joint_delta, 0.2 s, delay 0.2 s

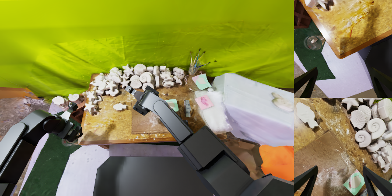R joints -16 -4 36 -74 17 17 57, 543 42 145, 51 15 -85, 76 -54 36, 82. L joints -9 -35 0 89 32 -27 -74, 389 371 136, 8 -8 -99, -43 -90 4, 92. Torso joints 180. Base. Camera 218 24 727, 50 1 -87, 0 -100 -1

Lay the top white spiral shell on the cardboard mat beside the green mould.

R500500500500500500500499 L500500500500500500500499 B520500500
